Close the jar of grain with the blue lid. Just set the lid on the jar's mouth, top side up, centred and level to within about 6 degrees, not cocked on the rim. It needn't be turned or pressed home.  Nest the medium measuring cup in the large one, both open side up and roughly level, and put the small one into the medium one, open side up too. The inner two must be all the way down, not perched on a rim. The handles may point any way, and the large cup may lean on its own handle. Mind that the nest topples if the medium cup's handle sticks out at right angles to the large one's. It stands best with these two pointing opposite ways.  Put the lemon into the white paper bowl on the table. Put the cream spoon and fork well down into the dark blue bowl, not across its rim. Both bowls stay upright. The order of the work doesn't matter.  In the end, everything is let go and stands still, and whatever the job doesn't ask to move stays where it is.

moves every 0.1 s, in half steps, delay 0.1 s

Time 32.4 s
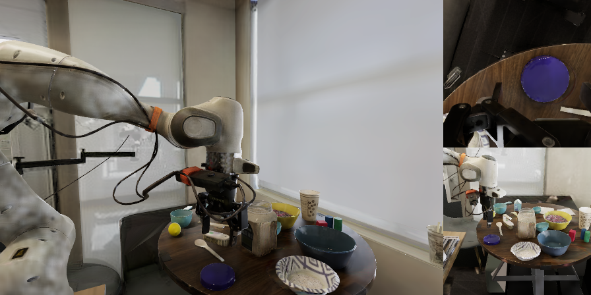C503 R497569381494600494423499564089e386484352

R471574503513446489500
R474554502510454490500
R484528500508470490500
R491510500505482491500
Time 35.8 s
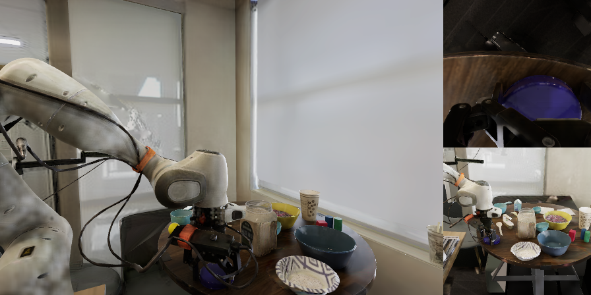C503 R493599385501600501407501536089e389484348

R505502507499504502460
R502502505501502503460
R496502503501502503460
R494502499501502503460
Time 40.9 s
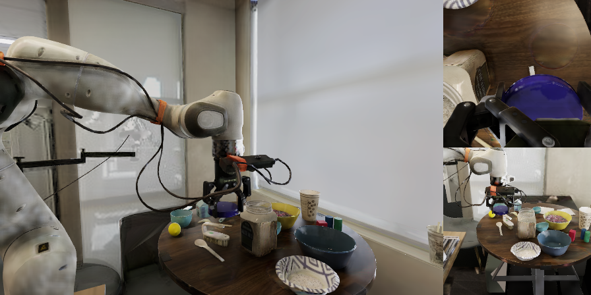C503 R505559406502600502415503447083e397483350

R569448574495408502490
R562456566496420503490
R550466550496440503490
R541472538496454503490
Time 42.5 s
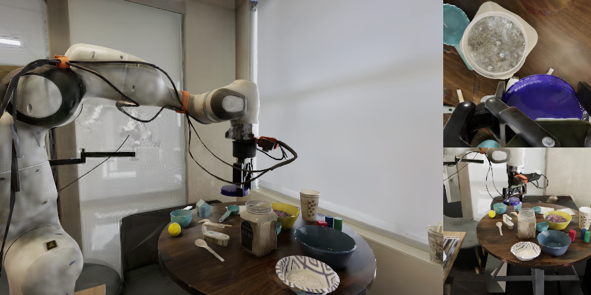C503 R517549420500600500462500407083e412482363

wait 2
R510502503499500497490
R522504510498500495490
R546510520497500489490
R568516530493500483490
R586522538491500479490
R597524539489500478490
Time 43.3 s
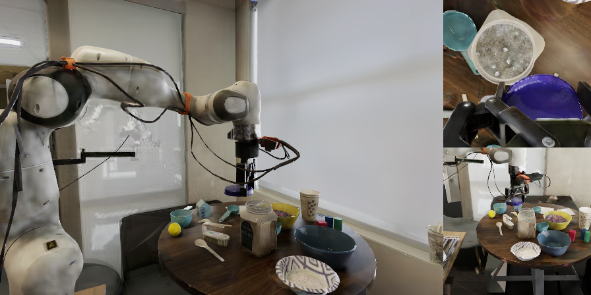C503 R522549423503600500462501407083e414482366

R590530531489500478490
R580534521488500480490
R560536508490500485490
R545536497492502489490
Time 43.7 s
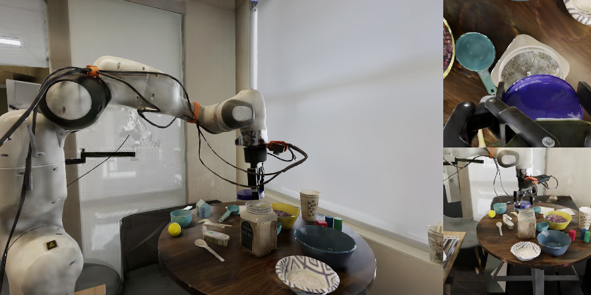C503 R532555428510599497463501407083e420484373

R537526491494502490490
R534516487496502491490
R531512485497502494490
R528510486499500497490
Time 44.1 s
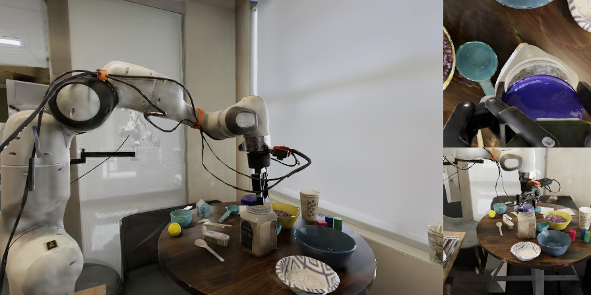C503 R535558428511599496462500407083e422485375

R525512488501500503490
R523516492503500506490
R516520495505500512490
R511522497506500515490
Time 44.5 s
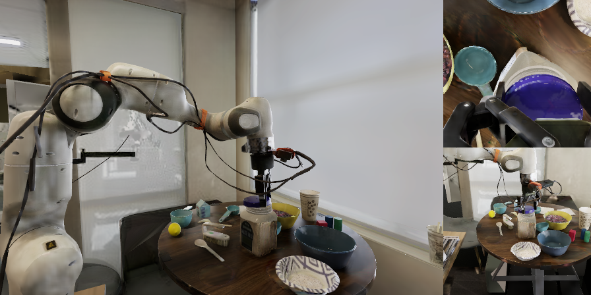C503 R537559427509599496462500407083e423485376

R505524498505500516490
R503528499505500516490
R500524500504500514490
R500516500502500508490
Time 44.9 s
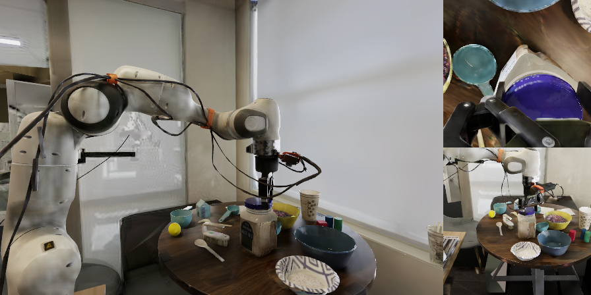C503 R538562427503600499463500407083e426486379

R500508500
hold
hold
hold
hold
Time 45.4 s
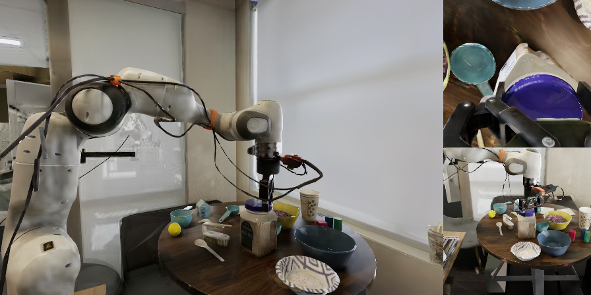C503 R538563427500600500463500407083e427487380

R502504501499500502514
R502504501499500502506
R502502501500500500506
hold
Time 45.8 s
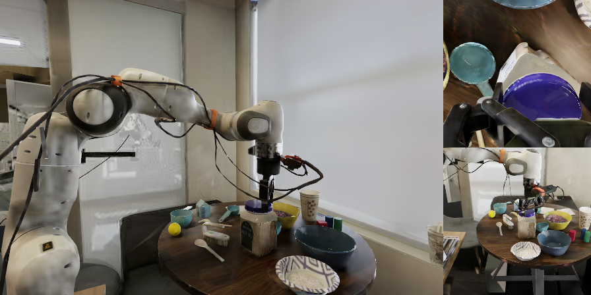C503 R538563427500600500462500407088e428487380

R513500493
R525498488
R533488486
R535476485
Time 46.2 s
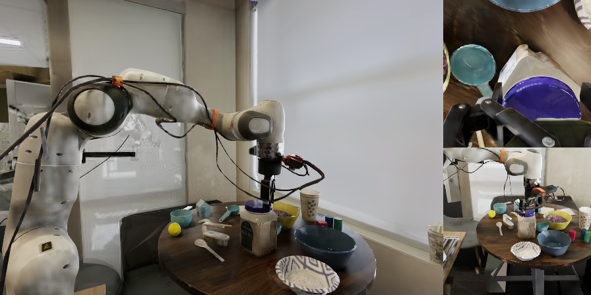C503 R539563426500600500463500407089e429488380

R517442493500502500500
R500412500500504500500
R448412520503514499487
R405422532506524497487
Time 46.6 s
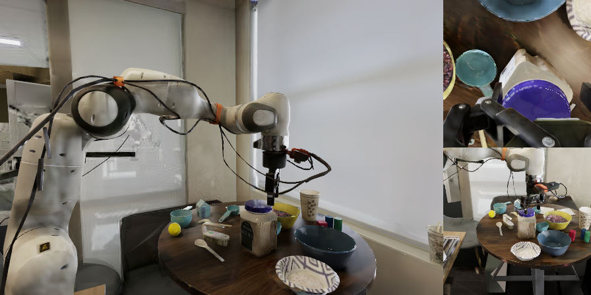C503 R541556425499600501462500408087e429488380

R361462542509534496491
R331494542509538496500
R317528535507538495500
R317552530508540493500
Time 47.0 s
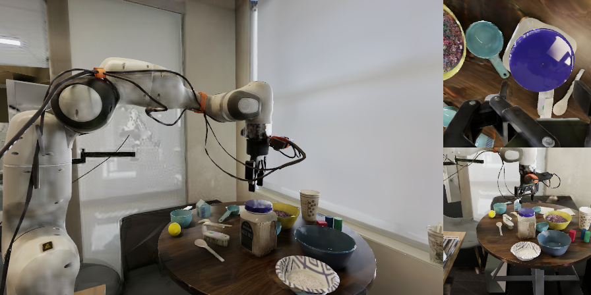C503 R526548434499600505449504414076e421484374

R319566527509540491500
R321572523509540491500
R324572522509540491500
R326570522510540490500
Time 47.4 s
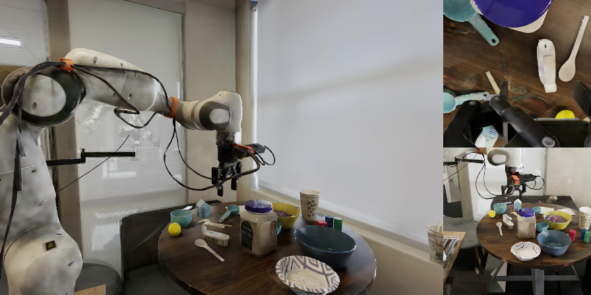C503 R502555442499600509434506425076e407482363

R328568523510538490500
R330568523512538491500
R334570524514538492500
R340572527515540492500
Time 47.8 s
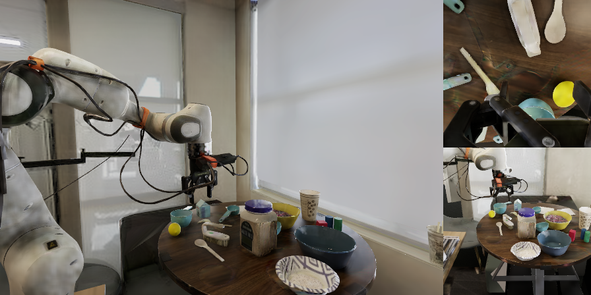C503 R478564448502599512422509438076e396482353

R358572523516536495500
R377570517516532495500
R414562508514524496500
R443552501512518495500
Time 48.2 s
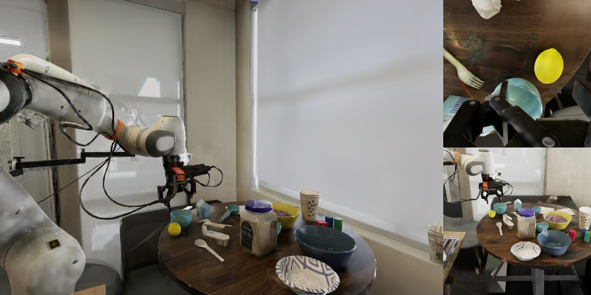C503 R458573454505599515414512450076e389484347

R468536496509512496500
R482520495508508498500
R487510495508506498500
R489506496508506498500
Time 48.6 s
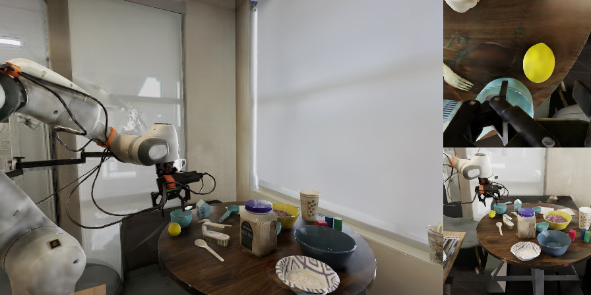C503 R454578454506598516412513454076e387485346

R489506494506506497500
R489506494506506497500
R489504494506504497500
R491502495
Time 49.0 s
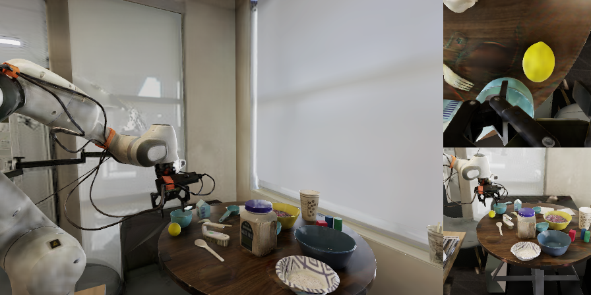C503 R453579454507598518411514456076e386485345

R496500495
R500500496
R504500497
R506500501
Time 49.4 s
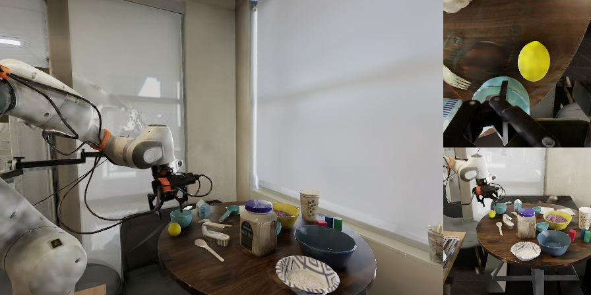C503 R452579454508598520411516457076e385486342

R505500503
R505500503
R504500502
R504500502
R505500503
R505500503
R504500502
R503500504
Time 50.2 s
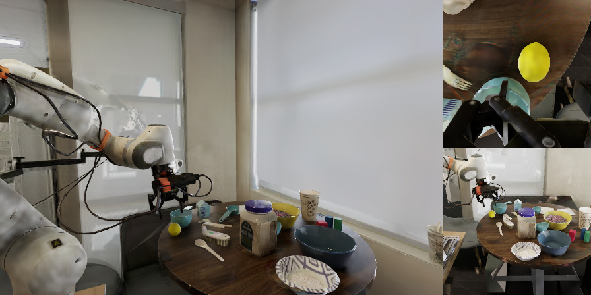C503 R452579453508598520411516457076e385486341

R503500504
R503500504
hold
hold
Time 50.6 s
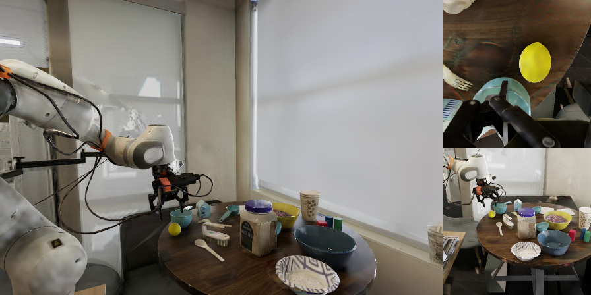C503 R452579454508598520411516457076e386486342

hold
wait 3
R502508496499504502500
R504516493499508502500
R507536495499508502500
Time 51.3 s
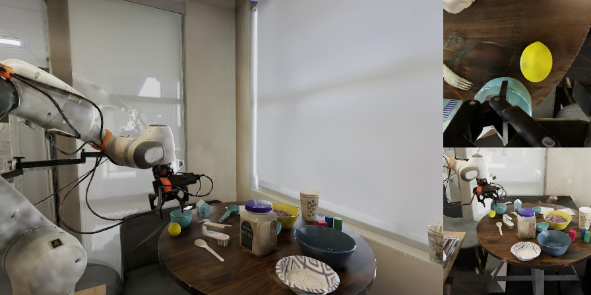C503 R452579454508598520411516457076e386486343

R509554496500506500500
R511560497
R510560494
R508552493
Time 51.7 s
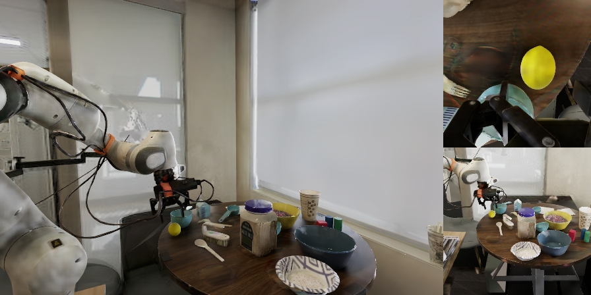C503 R453585454508598519410515459076e388485345

R508546493
R508540493
R508536493
R507528492
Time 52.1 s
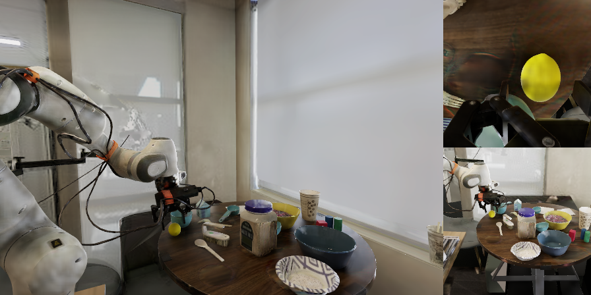C503 R454590455508598519410515459076e390484349

R505518491
R503512490503502499460
R503508490503502499460
R503506490503502499460
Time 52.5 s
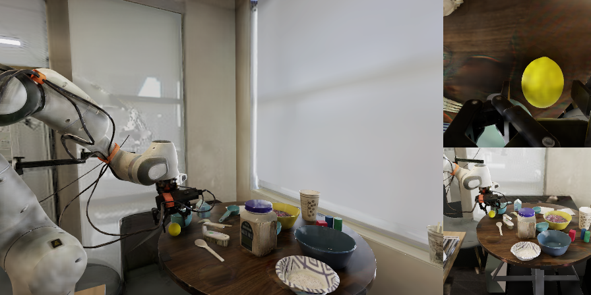C503 R454592455508598519410515459068e391483350

R501506489503502499460
R500506491500500500460
R500504491500500500460
R500504491500500500460
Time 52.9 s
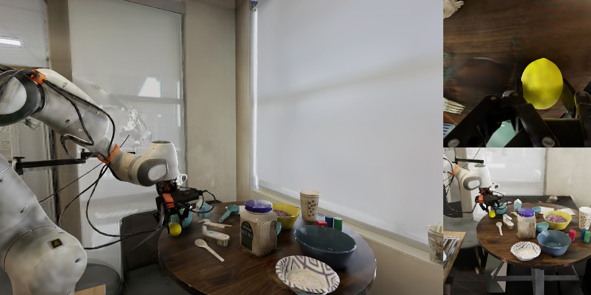C503 R455593455508598519410515460046e391483350

R500504491500500500460
R498504492
R497504494
R496504495
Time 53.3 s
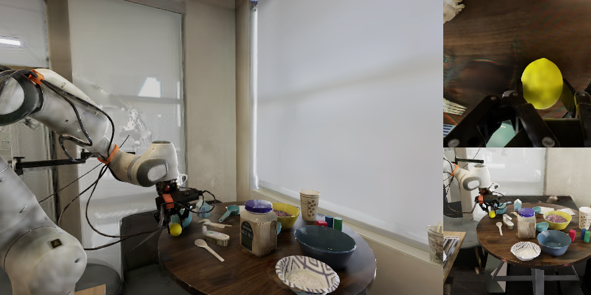C503 R455593454509598520409516461046e391483349

R496504495
R495492497
R493478496
R490452492499502502490
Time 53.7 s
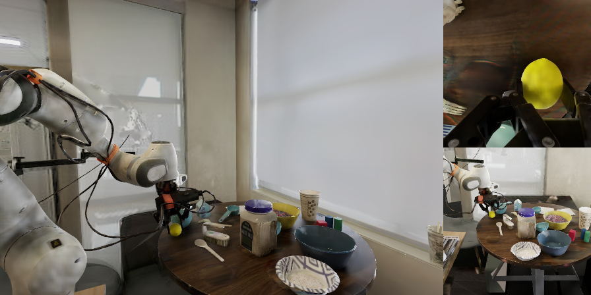C503 R455593454509598520410516460046e390484348

R491424491
R504410480501510503490
R518402471501516503490
R525418470500518504490
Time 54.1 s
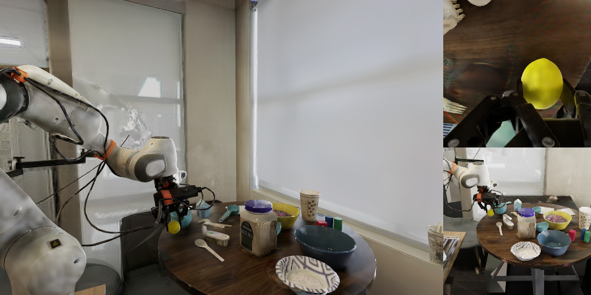C503 R455588450508598518409514461046e387485345

R525436475502520505490
R517454489501514503490
R511466501501510503490
R504470509501508503490
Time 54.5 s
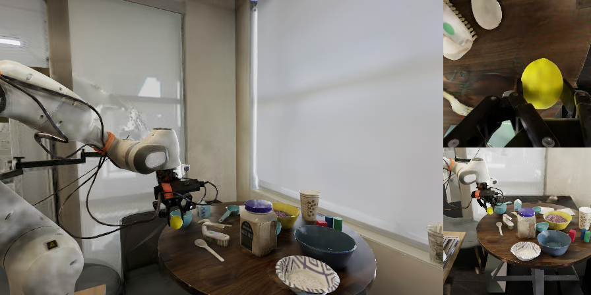C503 R458582445508598518407514467046e383487341

R503472511501506503490
R503472511501506503490
R503472511501506503490
R503474511
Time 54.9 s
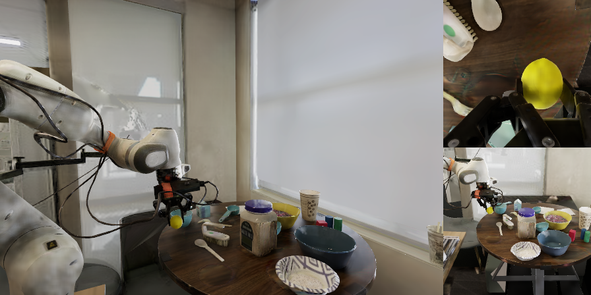C503 R458581445508598518406513468046e383487341

R501482510
R498490508
R497500505
R496504503
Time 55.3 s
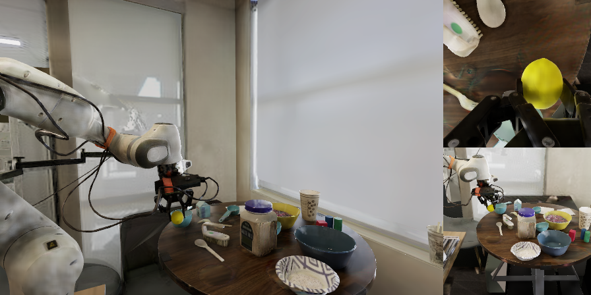C503 R459578446507598519405513470046e383487341

R497506501
R500506500
R502506501
R503504499
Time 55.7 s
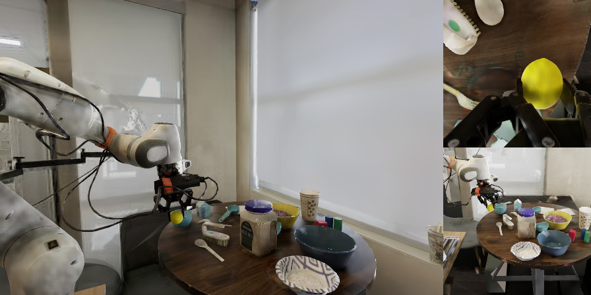C503 R458578447507598519405512470046e384487341

R503504499
hold
hold
hold
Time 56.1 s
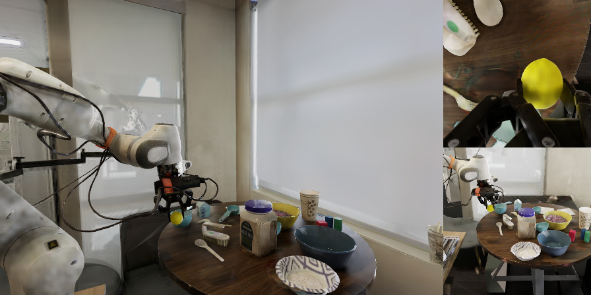C503 R458578446507598518405512470046e384487341

hold
R512498491500504500490
R520498479500510500490
R541498458498520504490
R557498438499530506490
R581496410498542508490
R595494388497550510490
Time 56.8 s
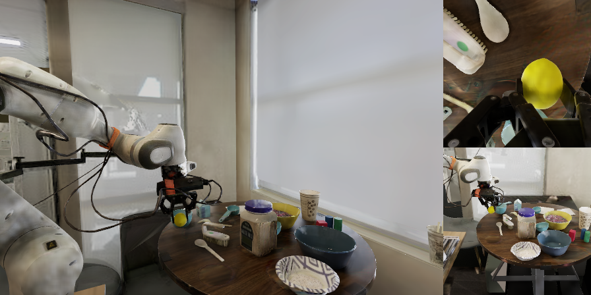C503 R464579441507598517403510479046e384486341

R609490375494556511490
R618488371493562512490
R625488375493564512490
R634490379492566514490
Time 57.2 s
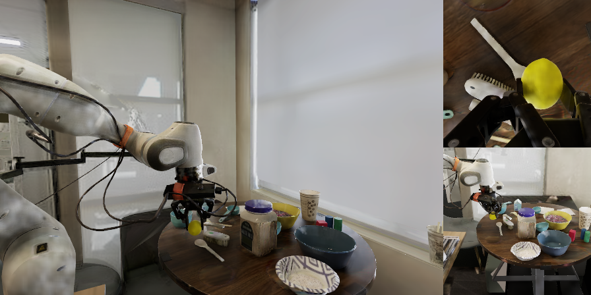C503 R480578423507599514400505508046e383486344

R643494389492566514490
R650496397492566514490
R657498408491566513490
R662498415490568515490
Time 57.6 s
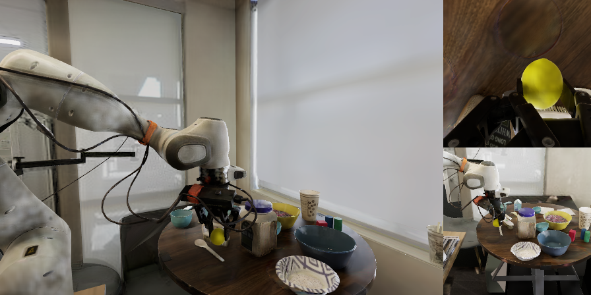C503 R500577406506599511409501540046e390483351

R670498426490566515490
R675498434491566513490
R676502445492564511490
R671508454492562511490
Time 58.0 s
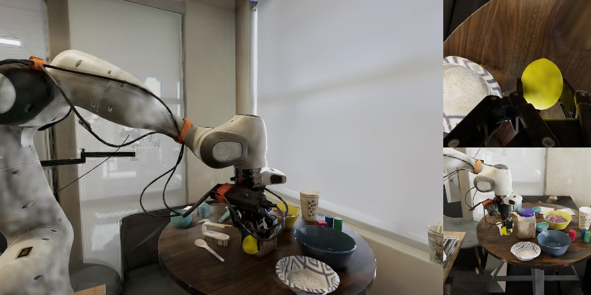C503 R524576393505600505428500569046e407482360

R656520464494556511490
R643530471497550510490
R613544484501540510490
R587556491502530508490
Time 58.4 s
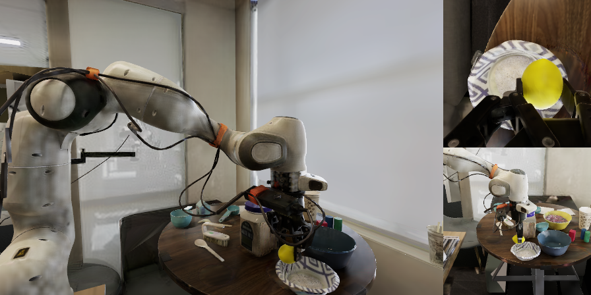C503 R545579385504600499449503586046e426485368

R554556502505518507490
R530552507506510506490
R517542511508506502490
R511534513509504500490
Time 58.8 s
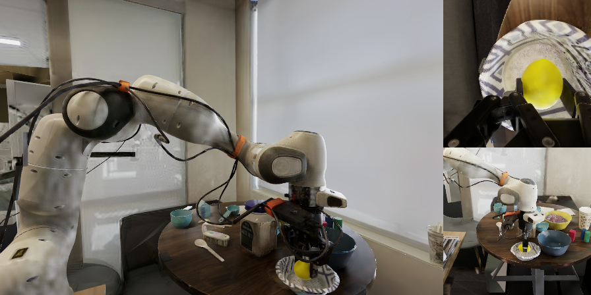C503 R553588383500600496457504590046e437490373

R508522511509504500490
R505512512510504499490
R505506512510504499490
R503502511510504499490
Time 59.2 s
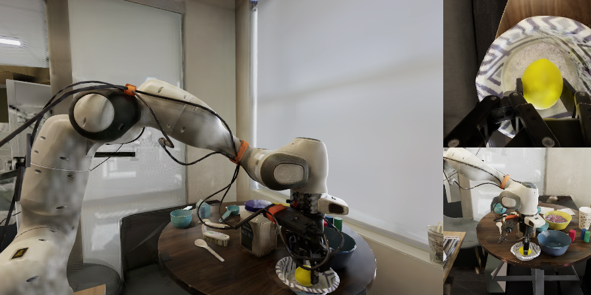C503 R554591383500600496458504591046e439491374

R503502511510502499490
R503502511510502499490
R502502508507502499490
R499502506
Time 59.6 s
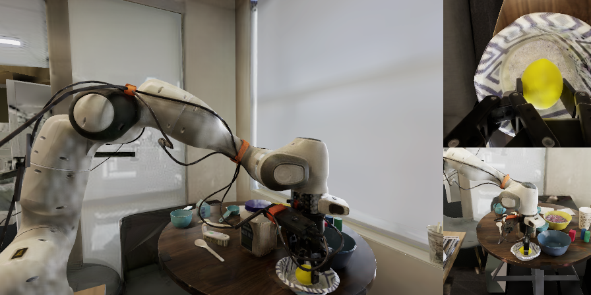C503 R554591384500600498459502591046e439491373

R499502506
R498502504
hold
hold
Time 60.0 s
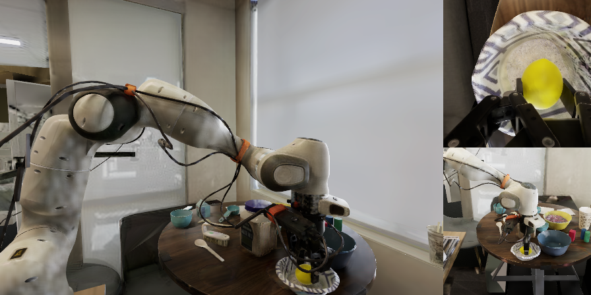C503 R554591385500600500460500592046e439491373

hold
hold
hold
R499500502500498500519
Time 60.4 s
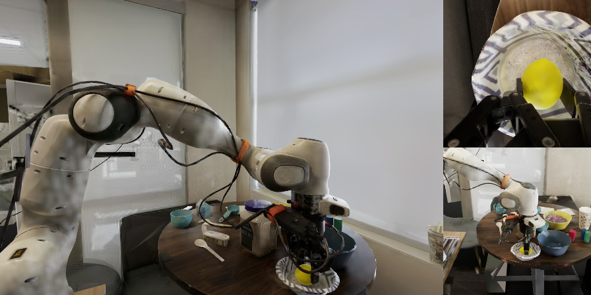C503 R554592385500600500459500591046e439491373

R499500502500500500519
R500500500500500500519
R500500500500500500511
R500482500
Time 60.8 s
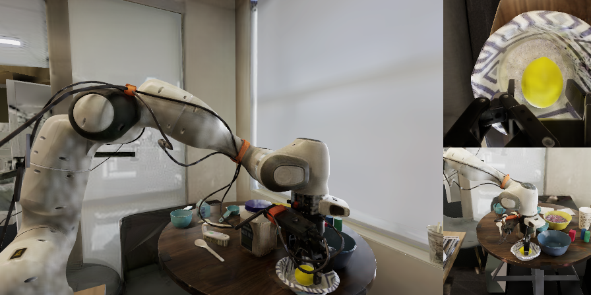C503 R554592385500600500459500591063e439491373

R498464499
R493426501500504500500
R484388500500508500500
R439370503499528502476
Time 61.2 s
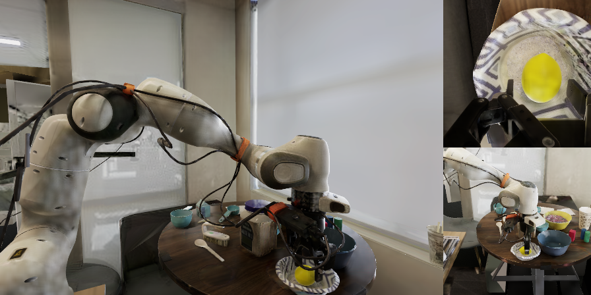C503 R555588385501600500459500591064e438490372

R399364506498548504476
R350398512497570505479
R317436514495584504490
R297472530494594503500
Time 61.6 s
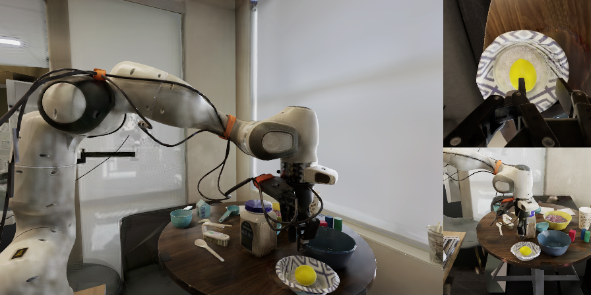C503 R545571387501600503481497598040e426486368

R290492543494598503500
R302498567495600502500
R319498586494602499500
R343504599492600498500
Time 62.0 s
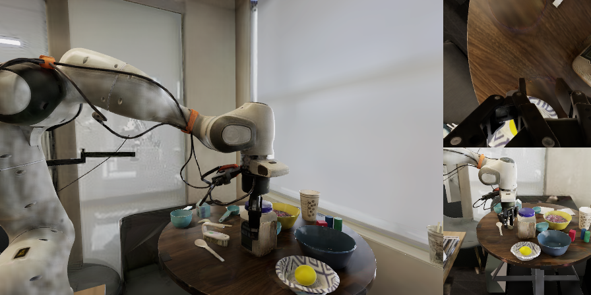C503 R519569397499600503528498596040e406482362

R363510605492596498500
R394534590495582497500
R419554574496568498500
R447560542498546499500
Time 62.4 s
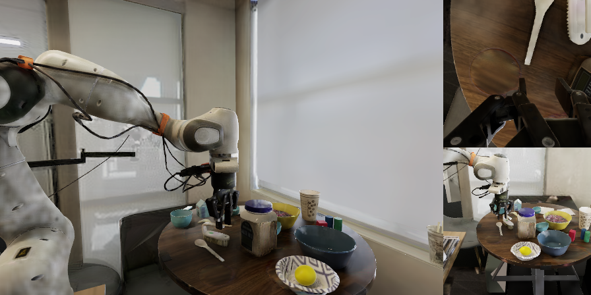C503 R499571414500600500566500576040e395482360

R469558519500530500500
R484536505500520500500
R493518501500514500500
R496504503500510500500
